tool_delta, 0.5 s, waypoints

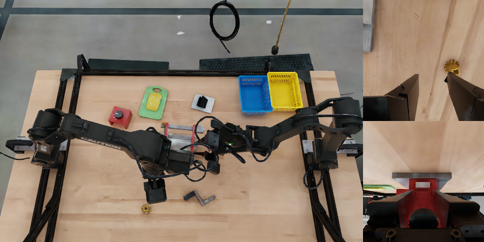R 47 985 336, -81 58 10, -12 0 -99, 32. L -92 910 207, -5 99 -12, 17 -11 -98, 28. Camera 1028, -1 91 41, 100 1 0

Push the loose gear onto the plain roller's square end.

R500500500500500500499 L471556564508479477501
